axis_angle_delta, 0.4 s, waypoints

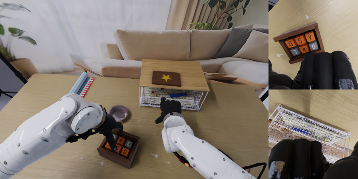R 520 -184 114, 35 17 -92, -90 34 -28, 98, tips -45 -84 211, -28 -215 210, -20 -127 106, -7 -125 94, 13 -116 90. L 362 89 150, -51 -13 -85, 86 -10 -50, 92, tips -61 96 206, -43 219 206, -19 130 105, -5 129 94, 12 123 88. Camera 93 -24 719, 70 1 -72, 1 -100 -1

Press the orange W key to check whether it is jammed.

right position: 0.0 0.0 -0.1; rotation: 0.33 0.76 -0.56 0.2
left position: -0.8 0.1 -0.8; rotation: 0.80 0.32 -0.50 7.4
